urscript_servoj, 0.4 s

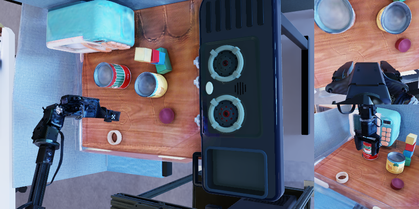R joints 13 13 9 -4 69 23, 325 68 106, -4 -8 -100, -14 -99 8, 52. Camera 364 -489 755, -2 53 -85, 3 -85 -53
servoj([0.2306, 0.2264, 0.1647, -0.0750, 1.2008, 0.3940])
rq_move(0)

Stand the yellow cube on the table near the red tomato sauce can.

servoj([0.1570, 0.2570, 0.0746, -0.0744, 1.2132, 0.3269])
